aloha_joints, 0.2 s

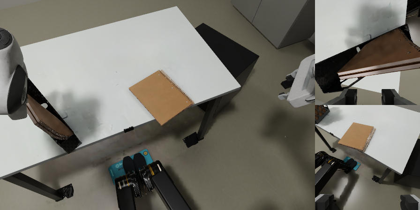R joints 17 -27 -56 -133 8 125 -34, 398 -539 309, 40 31 -86, 60 -80 0, 78. L joints -3 8 3 -104 22 127 121, 658 293 338, 29 31 -91, -95 0 -30, 29. Camera 141 17 880, 50 -19 -84, -35 -94 0
[-0.055, 0.145, 0.058, -1.809, 0.389, 2.222, 2.114, 0.37, 0.296, -0.468, -0.985, -2.315, 0.148, 2.180, -0.600, 1.00]

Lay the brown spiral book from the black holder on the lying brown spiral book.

[-0.056, 0.153, 0.058, -1.814, 0.393, 2.233, 2.103, 0.39, 0.294, -0.467, -0.982, -2.316, 0.144, 2.184, -0.596, 1.00]
